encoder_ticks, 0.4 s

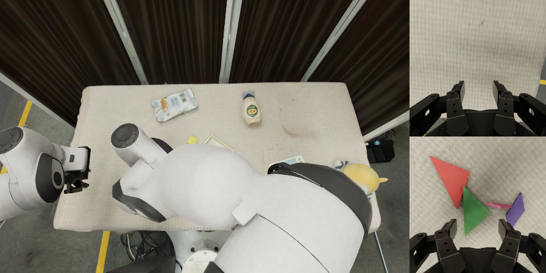R joints 38 29 9 -119 -8 148 144, 396 181 53, -1 0 -100, -69 72 1, 61. L joints 12 -5 11 -158 2 154 60, 361 400 111, 0 0 -100, -99 -11 0, 42. Camera 183 -17 866, 40 2 -92, 1 -100 -1
2484,2380,2148,694,1961,3726,3682,61,2183,1995,2178,249,2073,3795,2725,42

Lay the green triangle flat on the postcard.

2488,2379,2146,694,1964,3726,3681,61,2183,1996,2178,250,2074,3794,2724,42
